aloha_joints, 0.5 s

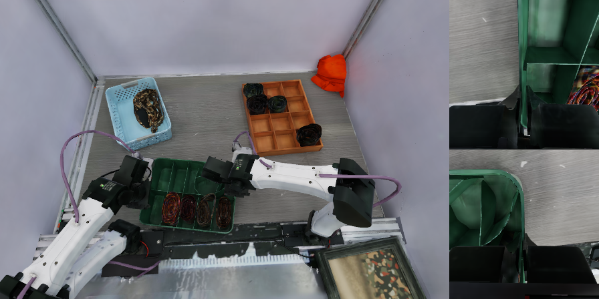R joints 66 93 66 -57 20 75, 146 -47 78, 35 -5 -94, -17 -99 -1, 3. L joints -24 45 34 -60 -5 -15, 122 258 69, 31 -6 -95, -14 -99 1, 4. Camera -104 8 873, 46 -3 -89, -5 -100 1
[-0.415, 0.782, 0.591, -1.053, -0.080, -0.255, 0.05, 1.158, 1.624, 1.158, -1.001, 0.355, 1.300, 0.03]

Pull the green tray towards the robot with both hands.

[-0.420, 0.783, 0.594, -1.052, -0.077, -0.261, 0.00, 1.156, 1.635, 1.156, -1.007, 0.338, 1.312, 0.00]
